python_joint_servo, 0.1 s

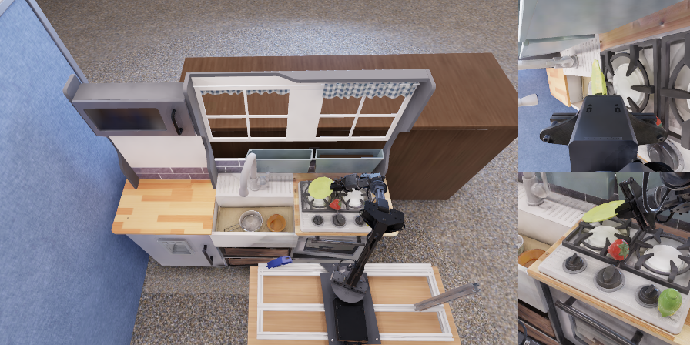R joints -20 21 16 56 75 -38, 344 18 87, 14 80 -58, -8 -58 -81, 2. Camera -212 242 1057, 53 5 -84, 4 -100 -3
arm.servo_j([-0.353, 0.374, 0.272, 0.986, 1.305, -0.670])
arm.gripper.move(0.002)

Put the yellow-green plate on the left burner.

arm.servo_j([-0.330, 0.409, 0.291, 1.010, 1.280, -0.696])
arm.gripper.move(0.000)
